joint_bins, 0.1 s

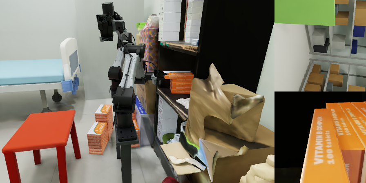R joints 70 142 81 64 83 89, 324 178 632, 98 -22 1, 1 3 -100, 20. L joints -114 34 62 -42 -7 -92, -70 16 905, -27 -93 -25, -7 -24 97, 78. Camera -61 -855 913, 17 93 -33, 98 -18 0

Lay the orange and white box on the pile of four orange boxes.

128 128 128 128 128 128 116 128 128 128 128 128 128 202
